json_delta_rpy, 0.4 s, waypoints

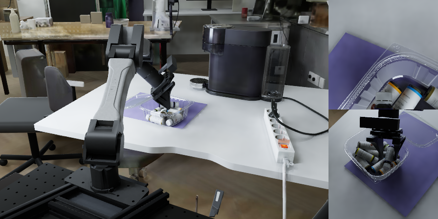R 537 122 39, 42 -57 -70, -87 -48 -13, 42. Camera -466 -406 500, 81 44 -39, 48 -88 0

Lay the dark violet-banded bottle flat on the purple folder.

{"arm": {"position": {"x": 0.4, "y": 0.1, "z": 0.1}, "rotation": {"roll": 0.0, "pitch": -0.1, "yaw": 0.0}, "grip": 0.13}}
